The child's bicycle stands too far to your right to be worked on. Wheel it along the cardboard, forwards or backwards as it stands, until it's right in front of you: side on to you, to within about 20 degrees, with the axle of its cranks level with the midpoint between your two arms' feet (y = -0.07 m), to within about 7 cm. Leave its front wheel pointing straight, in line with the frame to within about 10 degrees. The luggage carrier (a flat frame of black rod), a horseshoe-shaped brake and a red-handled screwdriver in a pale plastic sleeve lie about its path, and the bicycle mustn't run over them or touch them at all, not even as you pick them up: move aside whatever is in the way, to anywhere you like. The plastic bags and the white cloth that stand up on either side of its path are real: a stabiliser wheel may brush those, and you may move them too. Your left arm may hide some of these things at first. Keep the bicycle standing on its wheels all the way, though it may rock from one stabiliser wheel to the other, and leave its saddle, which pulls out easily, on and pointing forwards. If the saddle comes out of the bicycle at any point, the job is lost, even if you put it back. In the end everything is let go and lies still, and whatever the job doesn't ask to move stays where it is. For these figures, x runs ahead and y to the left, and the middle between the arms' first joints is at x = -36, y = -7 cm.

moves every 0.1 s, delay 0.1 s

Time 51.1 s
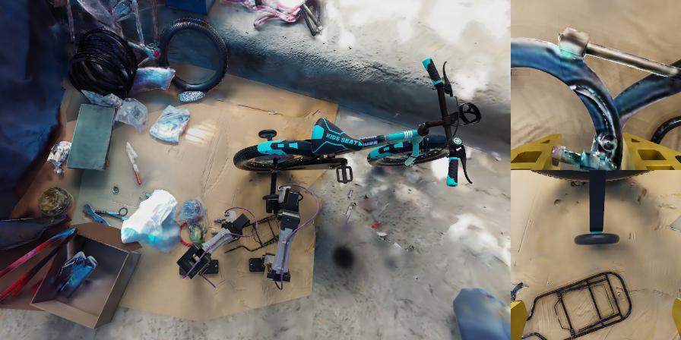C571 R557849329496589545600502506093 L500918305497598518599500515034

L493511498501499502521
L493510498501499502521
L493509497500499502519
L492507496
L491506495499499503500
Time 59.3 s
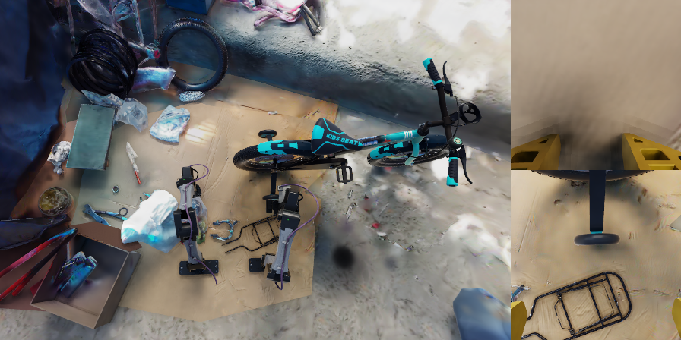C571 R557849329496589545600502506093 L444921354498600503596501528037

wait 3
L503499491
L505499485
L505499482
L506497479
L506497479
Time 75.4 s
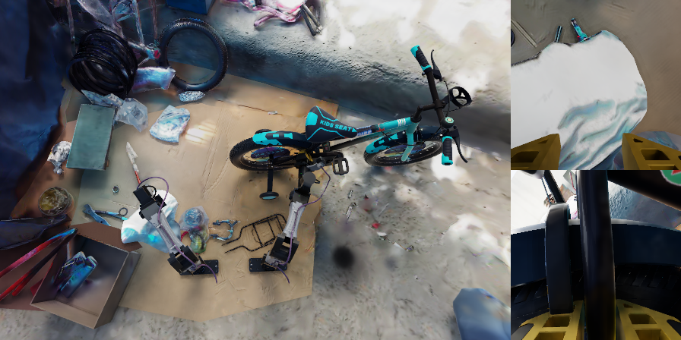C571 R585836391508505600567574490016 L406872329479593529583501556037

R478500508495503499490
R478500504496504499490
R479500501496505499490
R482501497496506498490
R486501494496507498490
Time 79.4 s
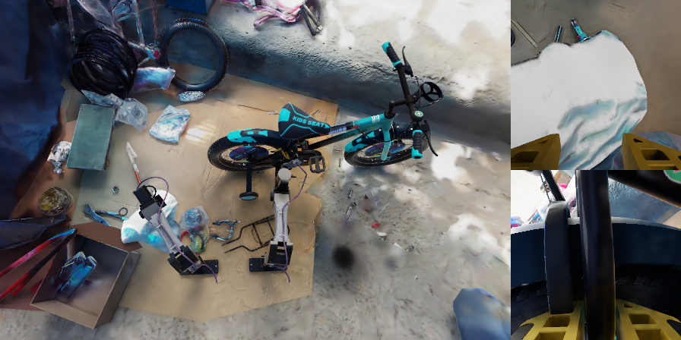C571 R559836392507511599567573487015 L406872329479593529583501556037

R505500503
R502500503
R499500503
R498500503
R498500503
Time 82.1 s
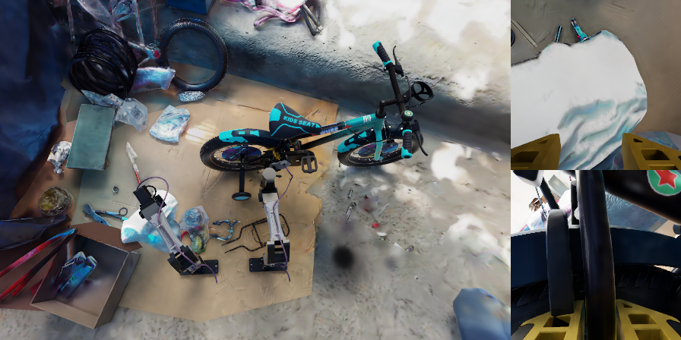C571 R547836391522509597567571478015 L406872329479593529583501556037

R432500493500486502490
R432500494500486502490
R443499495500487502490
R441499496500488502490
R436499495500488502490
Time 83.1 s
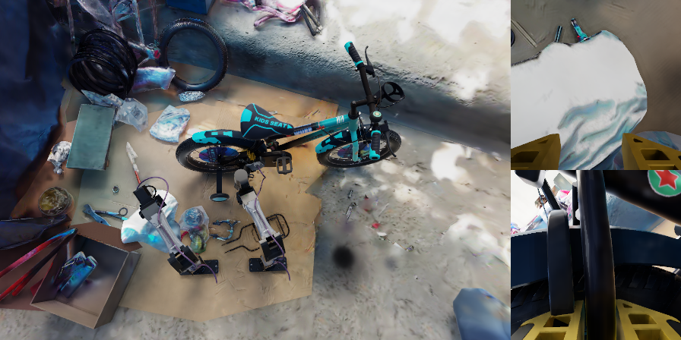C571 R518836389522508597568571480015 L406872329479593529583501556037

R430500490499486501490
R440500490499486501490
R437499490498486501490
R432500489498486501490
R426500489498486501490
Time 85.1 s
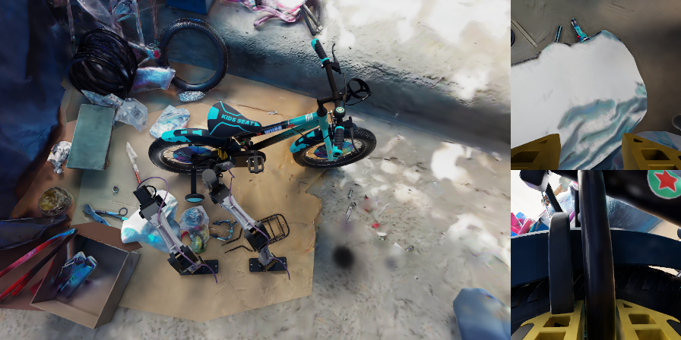C571 R487835389522505597568571480015 L406872329479593529583501556037

R459501485497485501490
R460501485497484501490
R460501485497484501490
R460501484497484501490
R461501485497485501490
R463501485497485501490
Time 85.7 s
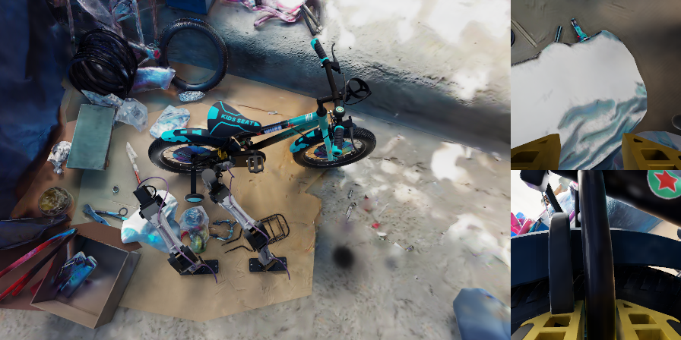C571 R487835389522506597568571480015 L406872329479593529583501556037

R464501486497485501490
R466501488497486501490
R470501490498486501490
R478500494498488500490
R487500500499490500490
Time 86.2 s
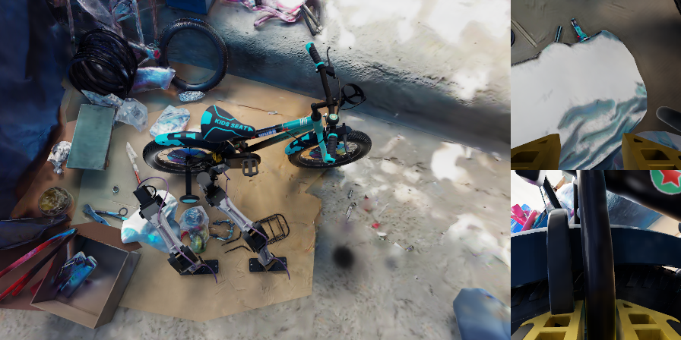C571 R479836385517507598568572483015 L406872329479593529583501556037

R497500505499493499490
R507499509499496499490
R514499511
R520499511499503498490
R523499510500506497490
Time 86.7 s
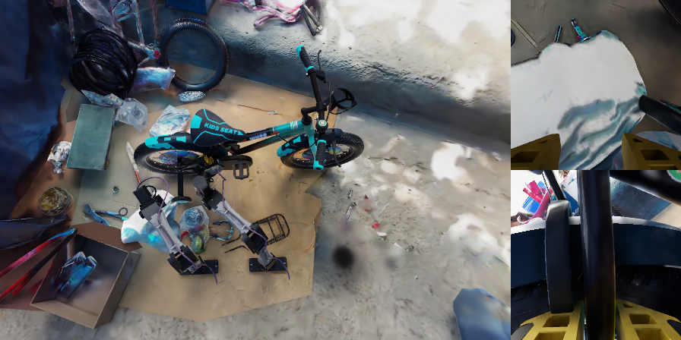C571 R469836382502508600568573493016 L406872329479593529583501556037

R524500508500509497490
R523500505500510497490
R521501503500510497490
R518501500500510497490
R514501498500510497490
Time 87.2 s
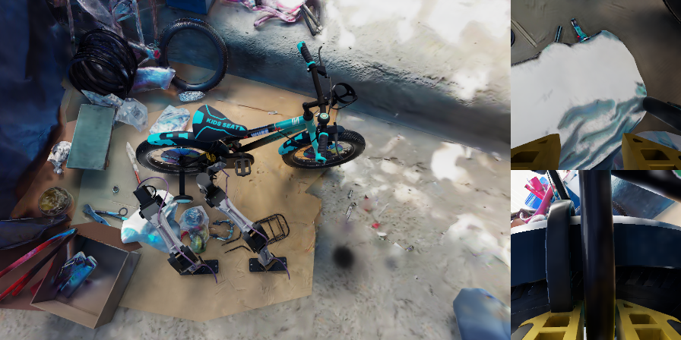C571 R472836386500508600567574494016 L406872329479593529583501556037

R509501494500508497490
R503502491500507497490
R500502491500505497490
R499502491500504498490
R498501493500503498490
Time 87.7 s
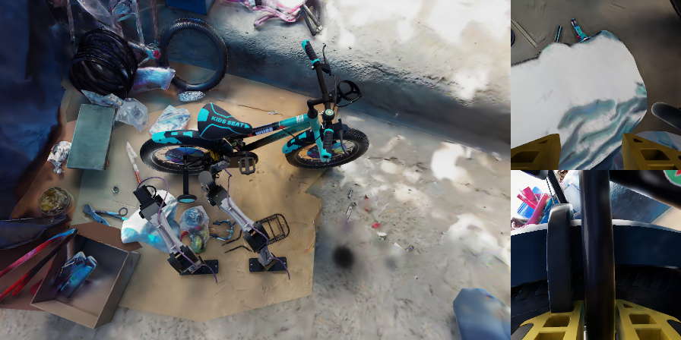C571 R476835387506508599568573490016 L406872329479593529583501556037

R498501496
hold
hold
R501500504
R501500504
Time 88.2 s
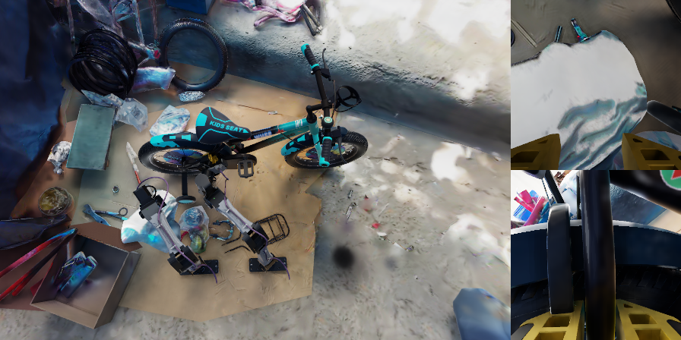C571 R475836384510508599569571487015 L406872329479593529583501556037

R501500504
R501500504
R500500504
R499500503
R499500503
R500500503
R500500503
R500499503
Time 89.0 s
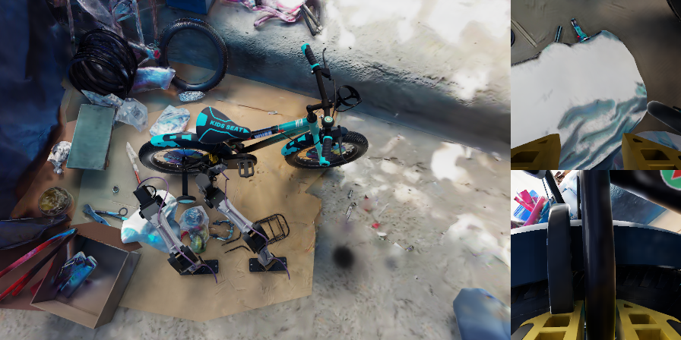C571 R475836384509508599569571488015 L406872329479593529583501556037

R499500505499499500490
R499500505
R499500507498500500490
R499499508497500500490
R498499509496501500490
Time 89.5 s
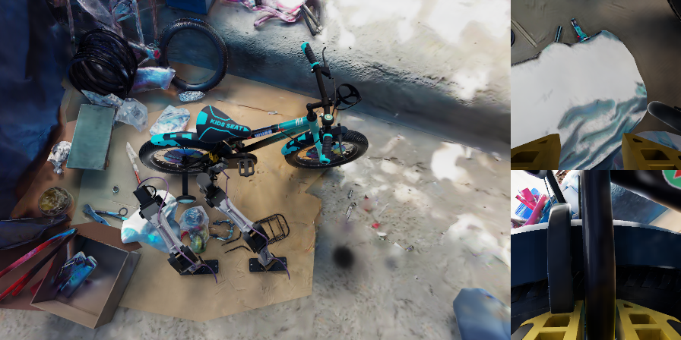C571 R476836385507509599569571489016 L406872329479593529583501556037

R497499510496501500490
R495500510497501500490
R493500509497501500490
R490500506
R486500504
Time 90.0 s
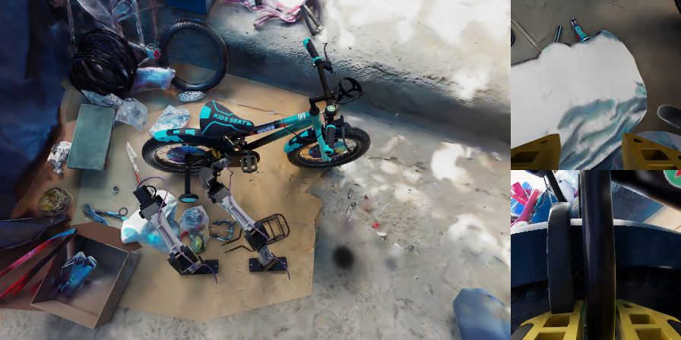C571 R479835389507514599569571485016 L406872329479593529583501556037

R484500501500502500490
R482500500
R482500500
R482500500
R482500501
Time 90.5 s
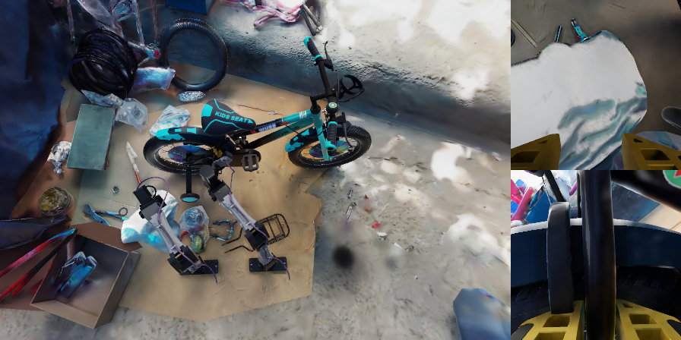C571 R480835390508516598570570483016 L406872329479593529583501556037

R482500501
R483500501
R483500501
R482499500502500501514
R483500501502500501510
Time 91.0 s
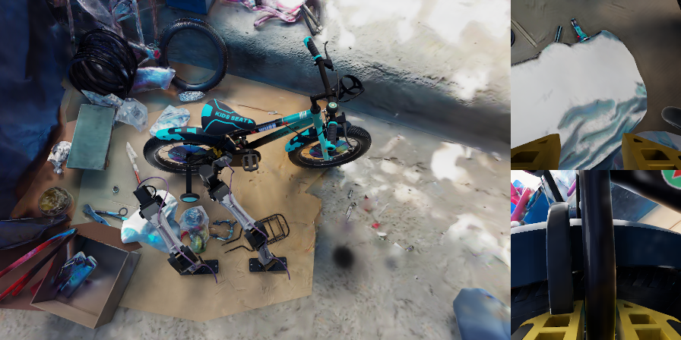C571 R480835390510517598570569481016 L406872329479593529583501556037

R483500500502499502508
R486504499502499504500
R486503499502498505500
R486503499501498505500
R485502499501497504520
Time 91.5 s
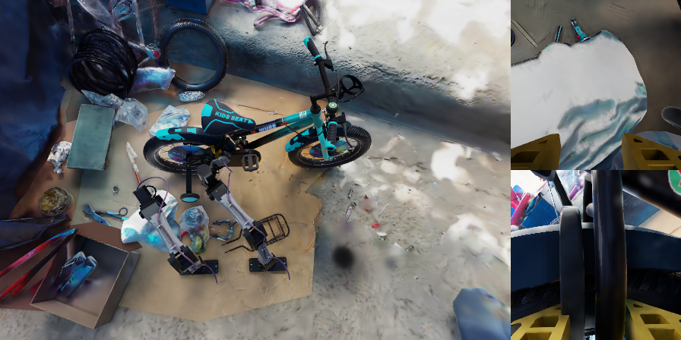C571 R480834391513515598571567480026 L406872329479593529583501556037

R484500499500496504520
R486503492499495502511
R489506485497496500500
R487505473497496500500
R487503460497496500500
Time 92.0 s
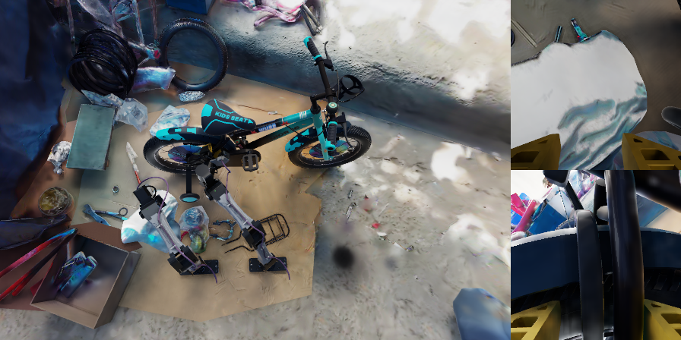C571 R478832391514512598568571482047 L406872329479593529583501556037

R486500448496495500500
R490495444496495499500
R499494450496497499500
R516513473492503494500
R522533487489507489500
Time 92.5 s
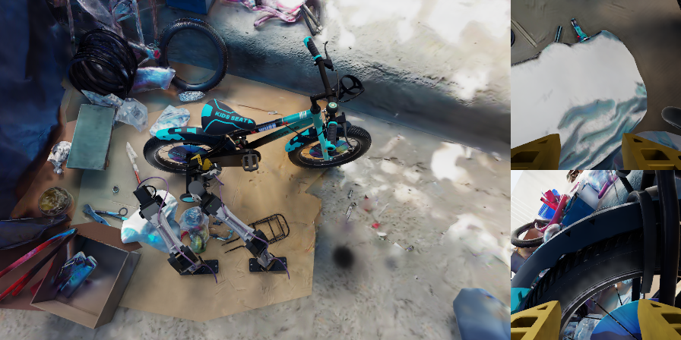C571 R467820372501504600562579496047 L406872329479593529583501556037

R519545492487508486500
R518545491486507485500
R517539488487506485500
R519536488487506485500
R521537489487506485500
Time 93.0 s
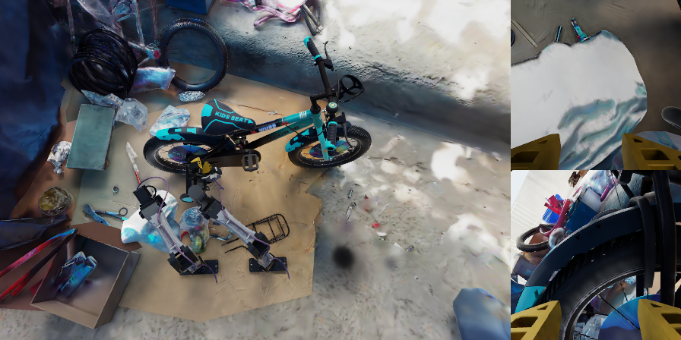C571 R467818368502503600559580496047 L406872329479593529583501556037

R522540490486507484500
R521542490486507483500
R520544491485506482500
R519545494486506482500
R520546497486506482500
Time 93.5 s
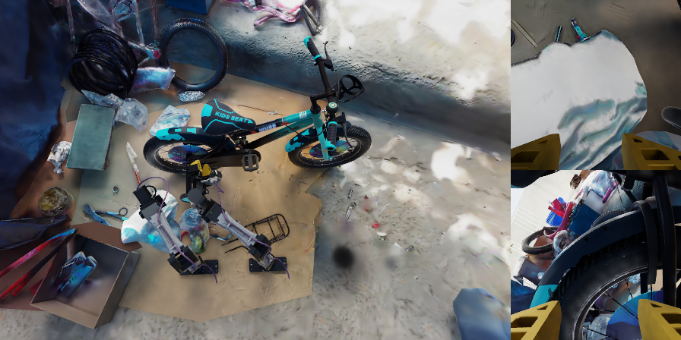C571 R467815364502503600557582497047 L406872329479593529583501556037

R520546499486506481500
R520546499486506482500
R520546499486506482500
R520546499486506482500
R517542500487505482500
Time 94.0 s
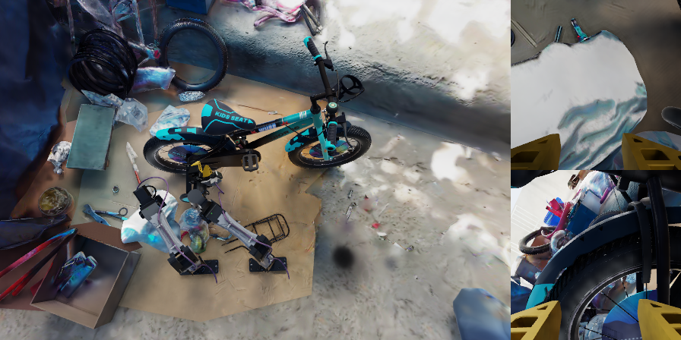C571 R468817364503504600559581495047 L406872329479593529583501556037

R514536501488504484500
R509529500490502486500
R508523500491501489500
R506518500493501491500
R505513500495501493500
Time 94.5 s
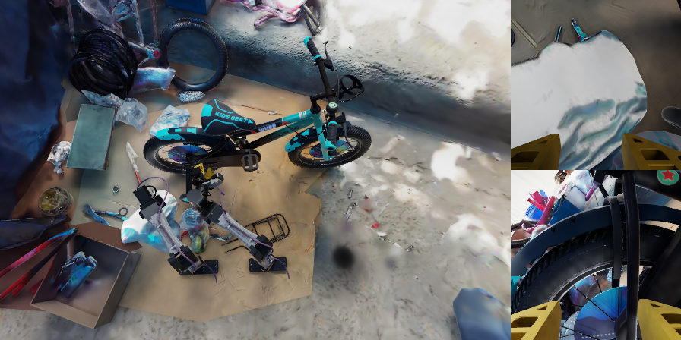C571 R471825363507511599566574487047 L406872329479593529583501556037

R503509499496500494500
R501506499497500496500
R501503499
hold
hold
